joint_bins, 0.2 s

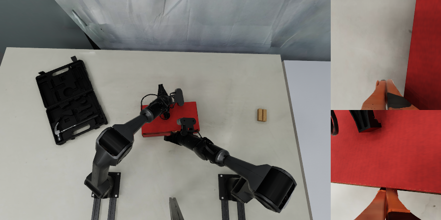R joints 50 90 -37 9 3 42, 226 -12 91, 37 49 -79, 12 -87 -48, 0. L joints -35 120 -79 20 27 26, 403 25 61, 40 -12 -91, -91 -20 -37, 0. Camera 60 22 971, 31 0 -95, 2 -100 0

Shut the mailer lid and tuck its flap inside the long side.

130 122 132 128 131 130 0 128 128 128 128 128 128 0
